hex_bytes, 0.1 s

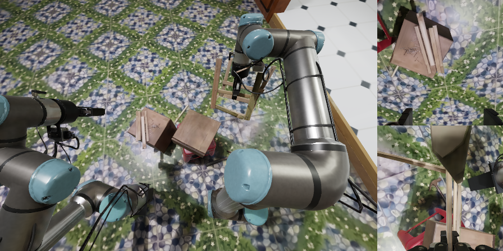R 227 582 380, 5 92 -39, -26 -36 -90, 7. L -395 484 250, -1 88 47, -100 -2 2, 87. Camera 799, -1 93 36, 100 1 0

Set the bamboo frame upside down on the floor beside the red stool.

85075288D81F7F2858FFF800800800800800800008
